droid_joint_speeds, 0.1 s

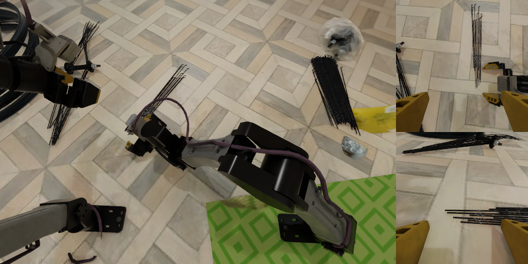R joints 64 142 86 32 4 -4, 285 234 17, 46 79 -40, 88 -46 9, 94. L joints 7 75 75 -60 18 28, 316 315 226, 50 -25 -83, -45 -89 0, 93. Camera 53 1 553, 40 3 -91, 4 -100 -1

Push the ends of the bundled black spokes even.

[-0.03, 0.25, 0.42, -0.14, -0.06, 0.01, 0.00, 0.00, 0.00, 0.00, 0.00, 0.00, 0.00, 0.00]
